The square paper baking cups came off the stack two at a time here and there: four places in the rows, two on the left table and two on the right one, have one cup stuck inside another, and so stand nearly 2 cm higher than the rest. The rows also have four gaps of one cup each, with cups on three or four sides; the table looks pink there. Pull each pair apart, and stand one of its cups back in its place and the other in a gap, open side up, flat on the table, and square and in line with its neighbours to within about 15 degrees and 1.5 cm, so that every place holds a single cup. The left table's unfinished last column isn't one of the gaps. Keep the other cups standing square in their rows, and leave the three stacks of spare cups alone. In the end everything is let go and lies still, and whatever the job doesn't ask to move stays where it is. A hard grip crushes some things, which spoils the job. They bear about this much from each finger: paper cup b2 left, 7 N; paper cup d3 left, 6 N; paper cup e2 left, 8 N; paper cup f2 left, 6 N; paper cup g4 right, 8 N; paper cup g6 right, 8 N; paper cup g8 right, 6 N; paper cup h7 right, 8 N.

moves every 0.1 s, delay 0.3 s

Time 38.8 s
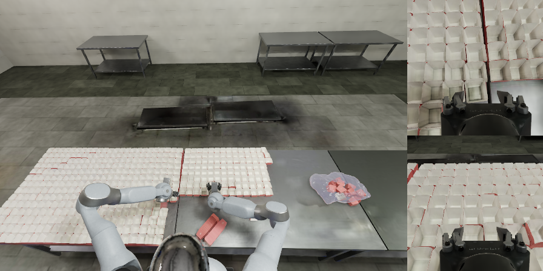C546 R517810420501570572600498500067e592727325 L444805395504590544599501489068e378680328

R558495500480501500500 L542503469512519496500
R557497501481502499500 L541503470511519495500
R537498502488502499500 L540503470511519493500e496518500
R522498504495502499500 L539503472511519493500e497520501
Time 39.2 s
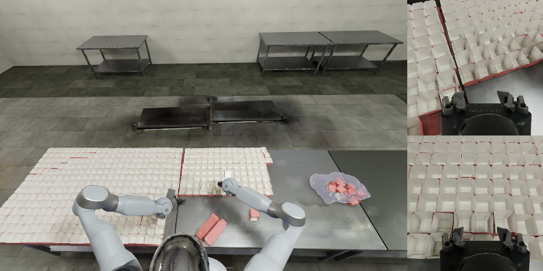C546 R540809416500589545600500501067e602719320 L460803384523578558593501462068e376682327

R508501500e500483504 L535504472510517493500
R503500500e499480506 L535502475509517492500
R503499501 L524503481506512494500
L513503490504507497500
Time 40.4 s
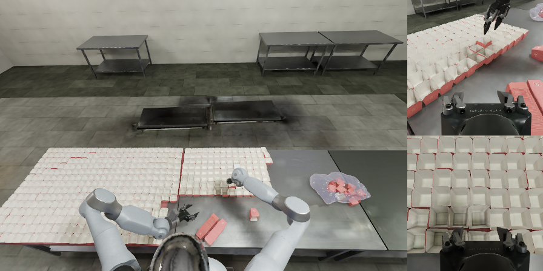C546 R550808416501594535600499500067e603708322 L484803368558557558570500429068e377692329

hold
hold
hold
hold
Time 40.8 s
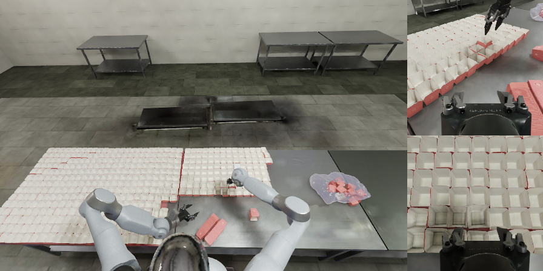C546 R551808416501594534600499500067e603708322 L484804368558557558570500429068e377692329

R499502501
R499505503
R499516508
R500526512e484500514
R501531513e481501516
R504529516
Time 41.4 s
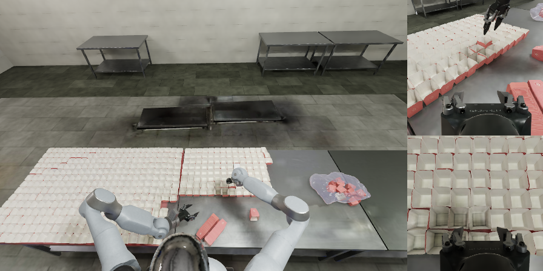C546 R550810418500594535600500500067e601708324 L484804368558557558570500429068e377692329

R504519512
R503514504
R502505502500500500481e494491506
R501502501500500500481e495487506
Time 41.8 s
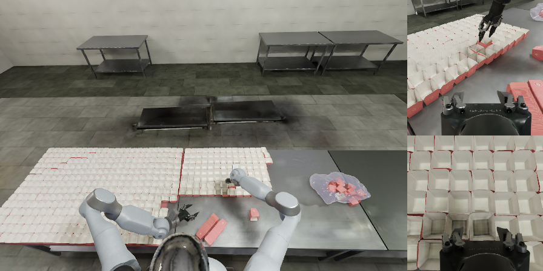C546 R549821423500594534600500500067e595709329 L484804368558557558570500429068e377692329

R503499501500500499486
hold
hold
hold
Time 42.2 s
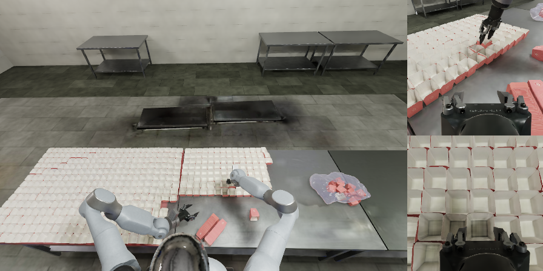C546 R550822423500594534600500500051e593708331 L484804368558557558570500429068e377692329

R500496500
R500492500
R499475500
R499462499e507473497
R491453496501497501500e509467496
R486454489501493500500
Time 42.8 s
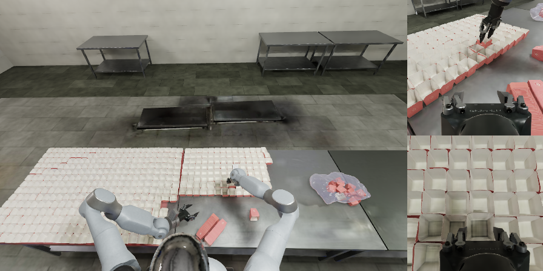C546 R550819423501594534600499499051e594704330 L484804368558557558570500429068e377692329

R469470473500487500500
R456483463500483500500
R447495454499479500500
R446499453499478500500e495485503
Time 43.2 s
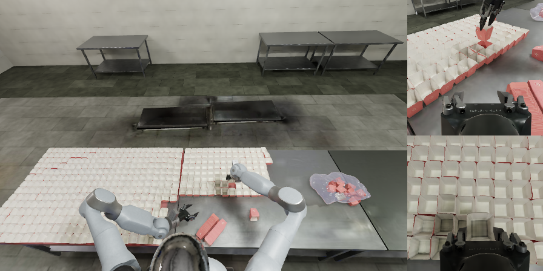C546 R545801420498594535600500508051e597695328 L484804368558557558570500429068e377692329

R446501453499478500500e490483506
R446500453500478499500
R446500453500479500500
R445500452500479500500
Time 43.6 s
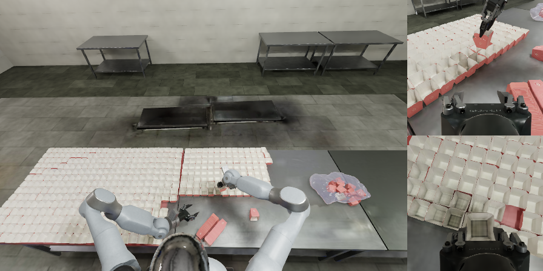C546 R523800403488594532593500537051e597691328 L484804368558557558570500429068e377692329

R449500456500480500500e477486513
R452499458499481500500e474483514
R472499474500487499500
R485500485500493499500
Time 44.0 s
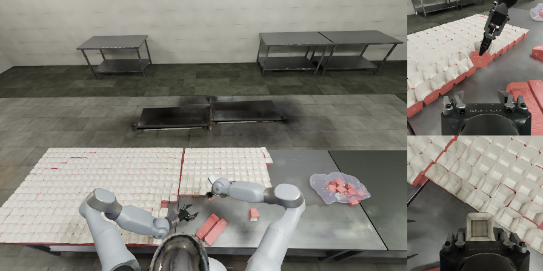C546 R501801385479594527579500561051e591687332 L484804368558557558570500429068e377692329

R496501494e490488503
R498500497e492488502
hold
hold
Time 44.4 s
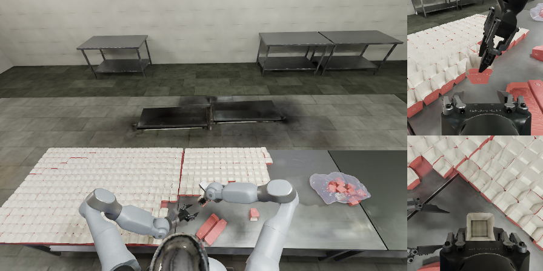C546 R493800379476594525571499570051e585683335 L484804368558557558570500429068e377692329

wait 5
L502500502
L504500503
L511499511
L517499518
L520498522e521497516
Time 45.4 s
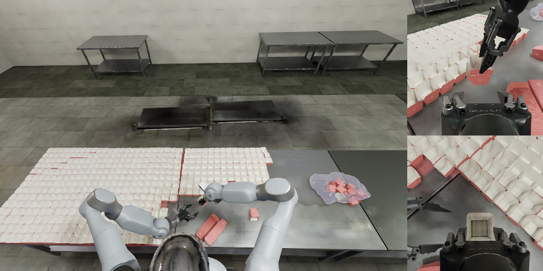C546 R493800378477594525571499571051e584681336 L484804368558557558570500429068e379692330

L519499521e522496515
L513497516
L507497511
L502499504500500500481
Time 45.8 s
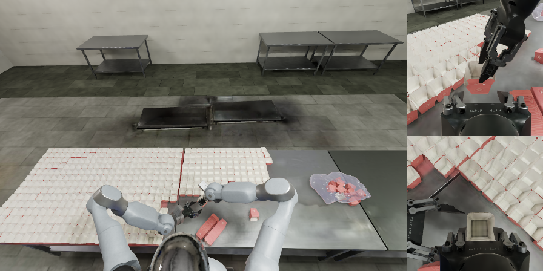C546 R493800378477594525571499571051e584681336 L491804375558558557570500429068e384692334

L502498501500500500481
L501499500500500500485e505494503
L500498501e505494503
L500498501
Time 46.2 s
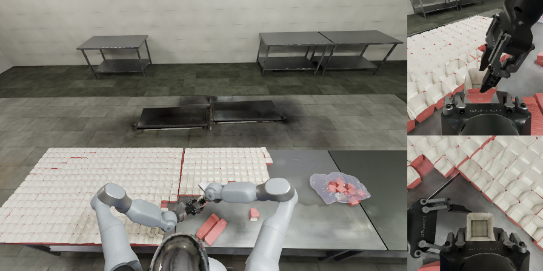C546 R493800379477594525571499571051e584681336 L493804377558558558570500429053e387691336

hold
hold
hold
R500499499
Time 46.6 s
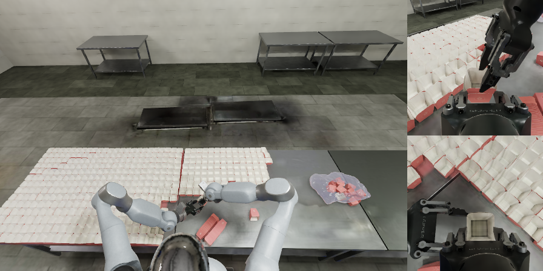C546 R493800379477594525571499571051e583680335 L493804377558558557570500429051e388690337

R500497499 L500499500
R500490499e492478499 L500501500
R499483499e490469497 L499503500
R498478500 L497509500
R498479501 L497514500e510502506
R504486504500501501500e494477495 L494511499500499500500e509500505
R507491509501503501500e492476495 L490508499500497501500
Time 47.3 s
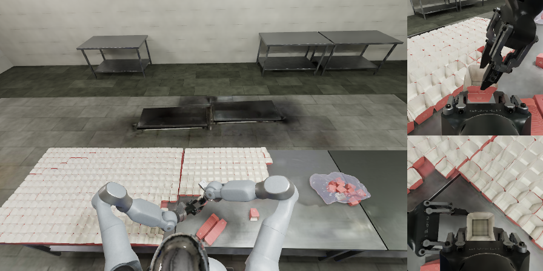C546 R493795378477594524571499571051e581673335 L493804377558557558570500429051e389691337

R525496522501509499500 L471505500499491501500
R536499531500514499500 L457503499499487500500
R548499543501519499500 L444504497499483500500
R551499545501520500500 L442502497499482500500
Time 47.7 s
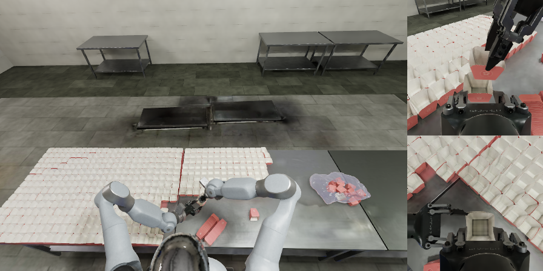C546 R496791380477594525574500567051e581667332 L488806379555557562575501433051e388691337

R553499547501521500500e510498494 L441502496499481500500
R553500547501521500500e506499496 L440502497499481500500e466510471
R553507548502520499500 L441502497499481500500e466512467
R554515547501520499500 L440503498499480500500
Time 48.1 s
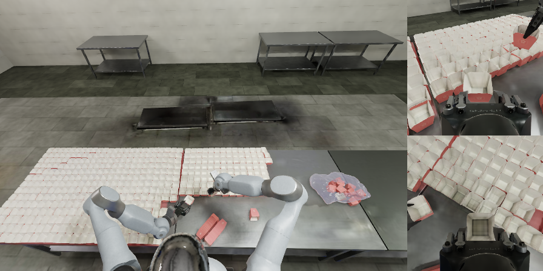C546 R516792395485594529590501545051e586667330 L464807380536557574590501456051e377692329

R554530544500521500500 L444502499500481499500
R554537544501521500500 L443504499499482499500
R544539535501516499500 L453509497499486500500e484509479
R534536527500512499500 L464511499500489500500e490511486
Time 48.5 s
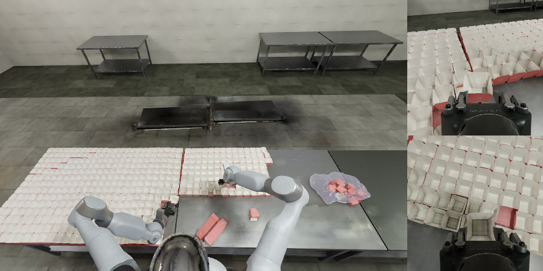C546 R536797412493594533598501518051e586672331 L439807382514556581598500483051e366695319

R517523516500507500500 L482510500500494500500
R508512508501503499500e500514502 L492507500
R501503504e502507500 L499503499
R500501502 L500502499
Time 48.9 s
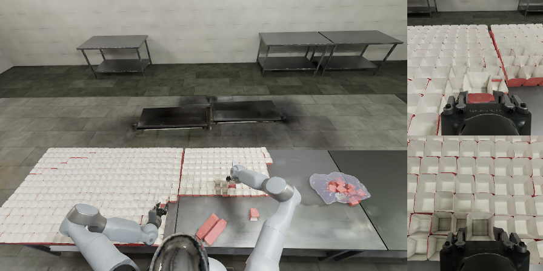C546 R550811422500594533600500500051e585682335 L424810382501557582600500499051e362698313

R502500503
R502499503
R502499502
hold
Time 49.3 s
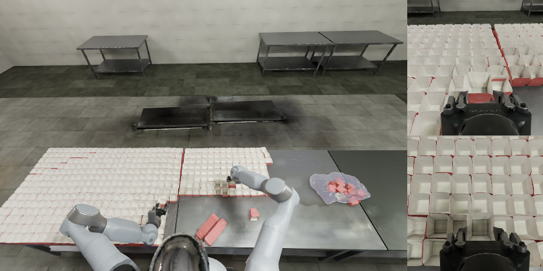C546 R550812422500594534600499500051e585685336 L424811382501557582600500499051e362698313

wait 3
R500502501 L501502500
R500503501 L502503500
R500510501 L502510501
R499516500 L502515501
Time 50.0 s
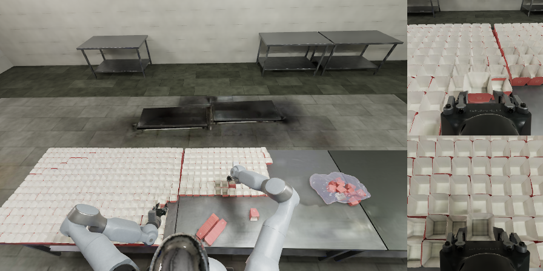C546 R550812423501594534600499500051e585685336 L424811381501557582600500499051e362699314

R499521499 L500520500
R500522499 L499521501
R501520499 L498519501
R501516499 L498515501
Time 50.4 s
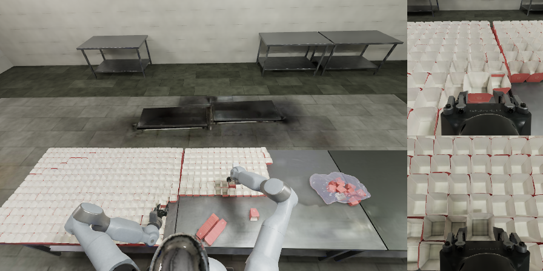C546 R550817423501594534600499500051e584688337 L425817381501557582600500499051e365702317

R500509500500500500510 L498508501500499500511
R500504500500500500510 L499503500500499500511
R500502500500500500508 L500500501500500500509
hold
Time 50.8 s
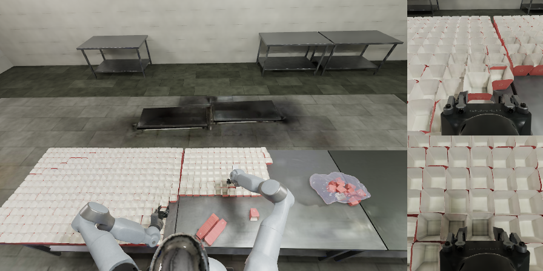C546 R550823423501594534600499500052e583692338 L425823381501557582600500499052e367706319

hold
hold
hold
R500496500 L499496500
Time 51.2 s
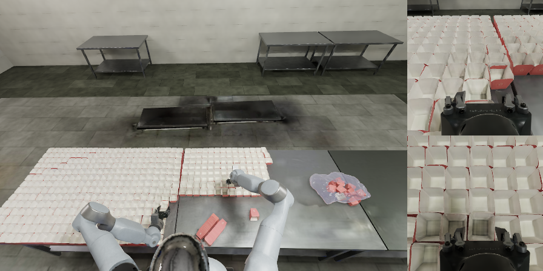C546 R550823423501594534600499500060e583692338 L425823381501557582600500499061e367706319

R500492500 L499492500
R500475495 L501476494
R500461490 L501462489
R499453481500500501507 L505454478500500499508
R498454470500499501507e532472475 L506454468499500499508
R497469473499499501506e526483479 L506470470499501499506
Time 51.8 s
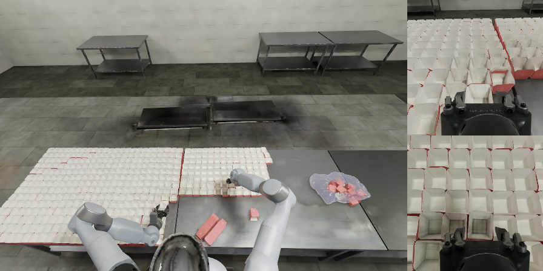C546 R551815422501594534600499499060e586687335 L424814381500557582600501499061e363701315

R495483481 L506483481e488498478
R496493491 L503495490e494503488
R498497497 L502498497
L502499500
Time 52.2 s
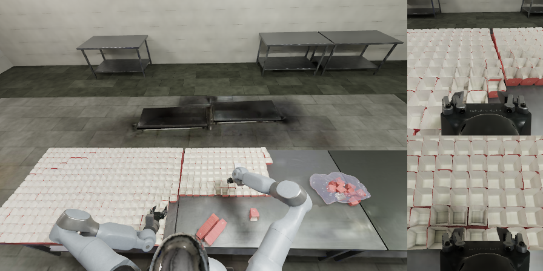C546 R551802413501594534600499500067e594679328 L424801371500557582600501499068e357694306

hold
hold
hold
hold
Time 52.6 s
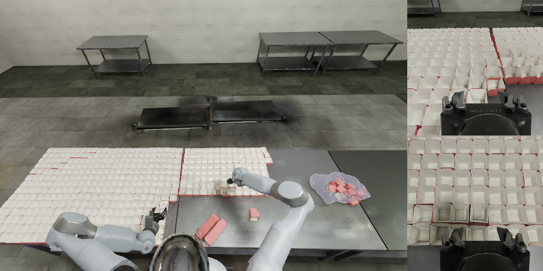C546 R550802412500594534600499500067e595678328 L424800370500557582600500499068e356695303

hold
hold
hold
hold
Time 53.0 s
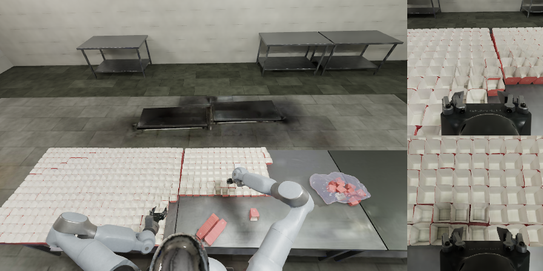C546 R550802412500594534600500500067e595678328 L425800370501557582600500499068e356695303

hold
hold
hold
hold
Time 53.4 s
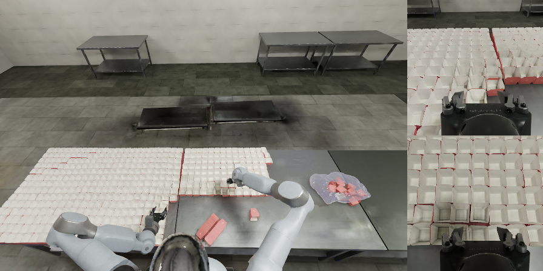C546 R550802412500594534600500500067e595678328 L425800370501557582600500499068e356695303

hold
hold
hold
hold
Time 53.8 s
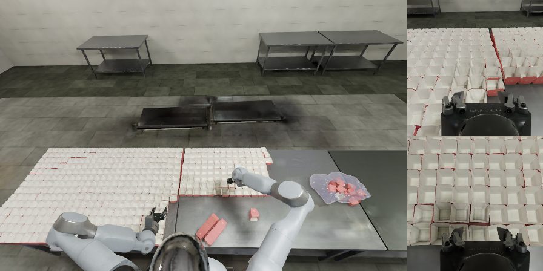C546 R550802412500594534600500500067e595678328 L425800370501557582600500499068e356695303

done
